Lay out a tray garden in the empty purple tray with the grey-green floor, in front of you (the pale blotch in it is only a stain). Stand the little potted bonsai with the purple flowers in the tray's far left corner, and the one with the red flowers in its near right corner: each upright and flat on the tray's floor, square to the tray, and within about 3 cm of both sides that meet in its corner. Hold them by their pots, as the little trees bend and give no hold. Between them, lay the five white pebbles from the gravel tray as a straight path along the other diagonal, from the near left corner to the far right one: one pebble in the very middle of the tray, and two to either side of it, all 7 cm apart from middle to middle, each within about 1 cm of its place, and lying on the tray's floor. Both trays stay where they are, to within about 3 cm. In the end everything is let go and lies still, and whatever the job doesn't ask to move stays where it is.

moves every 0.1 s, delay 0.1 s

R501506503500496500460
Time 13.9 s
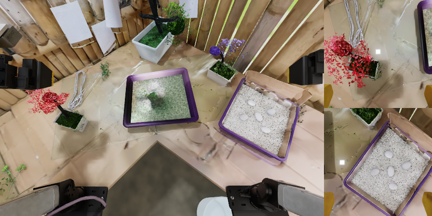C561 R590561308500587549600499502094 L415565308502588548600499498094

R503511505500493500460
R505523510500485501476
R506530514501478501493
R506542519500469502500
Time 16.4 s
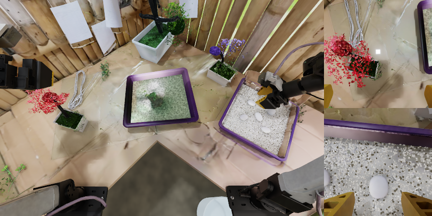C561 R601620330456587521546502589049 L415565308502588548600499498094

hold
hold
hold
R499507500
R497513500
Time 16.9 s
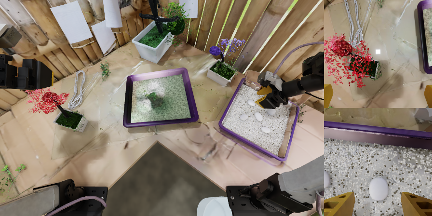C561 R601620330456587522545501589049 L415565308502588548600499498094

R494519499
R494521499
R496519499
R498517498498502501500
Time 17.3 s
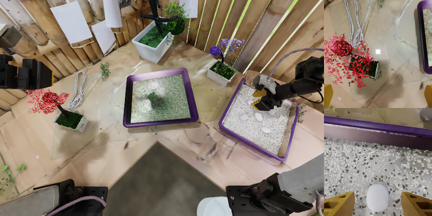C561 R600625331456587522544500590049 L415565308502588548600499498094

R499514498498502501500
R499513498498502501500
R500508499
R500504499
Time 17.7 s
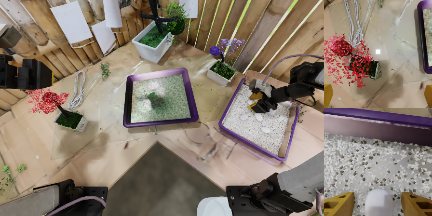C561 R599630331455587522544500590049 L415565308502588548600499498094

R500503498
R500503498
R500503498
R500503498
R500503498498502500460
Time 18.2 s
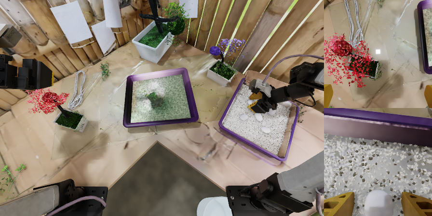C561 R599630331455587522544500590049 L415565308502588548600499498094

R500503498498501500460
R501503497498501499473
R501503497498500499473
R501503497498500499473
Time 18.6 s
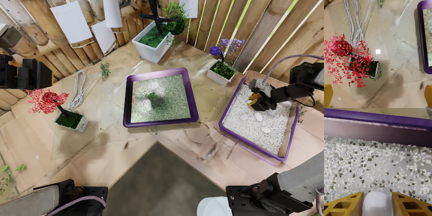C561 R599630331455586522545501589028 L415565308502588548600499498094

R502498498
R502492498
R505480499
R507469500
R512457507504500497490
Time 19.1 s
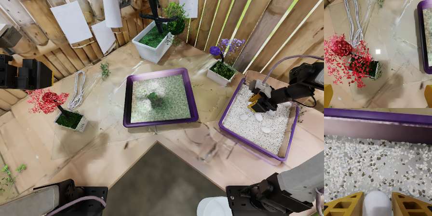C561 R598630328453587517545507589028 L415565308502588548600499498094

R515448513508500496490
R514451513510500496490
R513456512511500496490
R512463511511500496490
